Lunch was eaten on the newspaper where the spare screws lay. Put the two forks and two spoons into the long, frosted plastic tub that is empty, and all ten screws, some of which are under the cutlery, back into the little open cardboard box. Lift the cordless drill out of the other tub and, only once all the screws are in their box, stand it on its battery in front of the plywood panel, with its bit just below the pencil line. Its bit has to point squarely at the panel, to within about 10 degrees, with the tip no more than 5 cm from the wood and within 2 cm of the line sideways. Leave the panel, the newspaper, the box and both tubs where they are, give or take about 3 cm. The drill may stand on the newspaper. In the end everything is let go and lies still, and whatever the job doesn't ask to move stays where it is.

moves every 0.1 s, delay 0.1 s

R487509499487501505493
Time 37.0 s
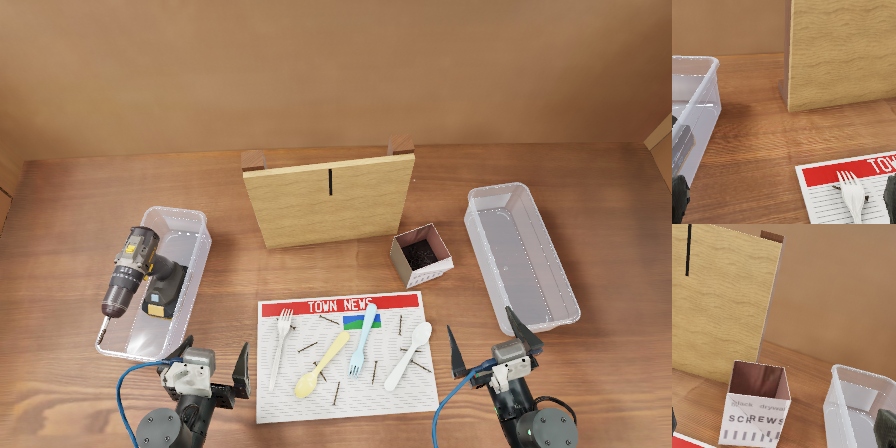C562 R556681306474499597594478525095 L449694300513525596599498487095

R475518498474501510493
R466517498468507514490
R470508501469516516493
R471512503467523517491
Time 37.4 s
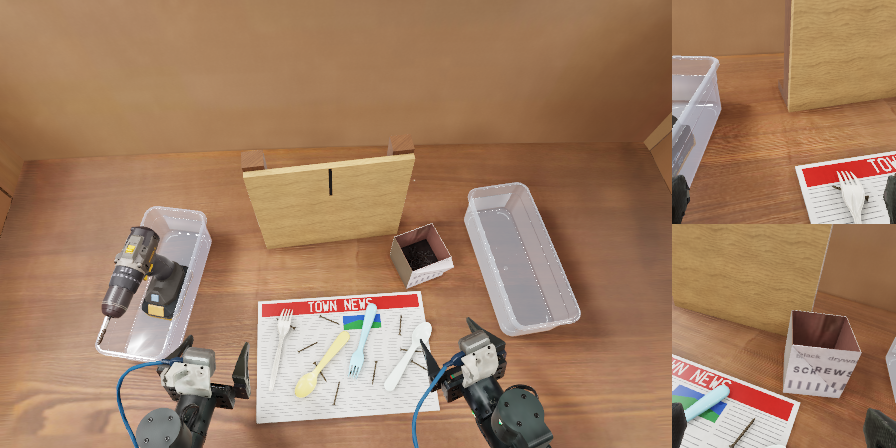C562 R540694302464534587592496539083 L449694300513525596599498487095

R473515505466528517494
R468512506468531518490
R461511507469531519493
R454511506470532519490
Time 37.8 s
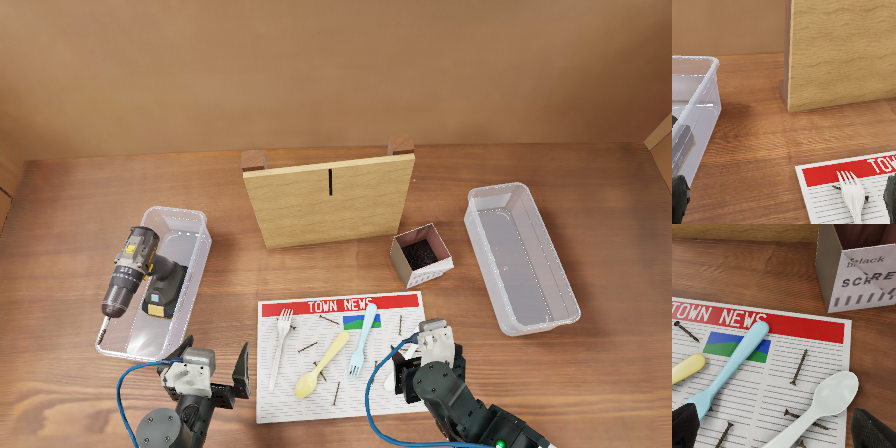C562 R530706300481569569598511516070 L449694300513525596599498487095

R448513505470532518493
R443517502470532516491
R439518501469531515494
R437521498469532513490
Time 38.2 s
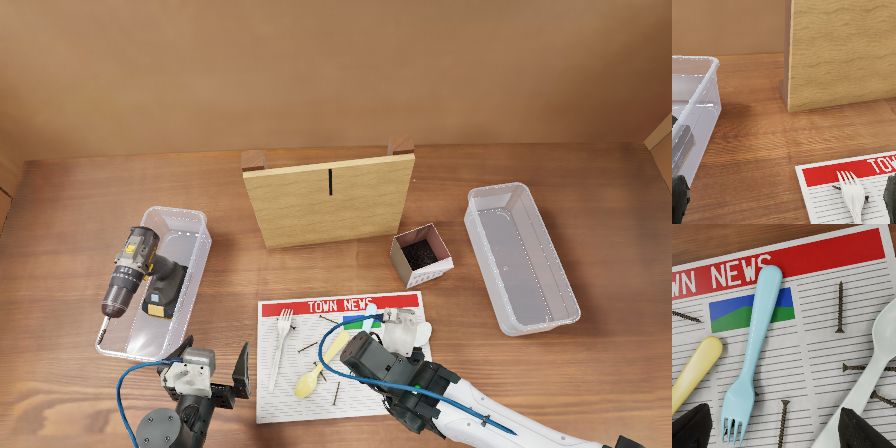C562 R516715300496590543597514480059 L449694300513525596599498487095

R436523497468532510493
R439522495468532507490
R443520495468532505493
R459511497479524505500
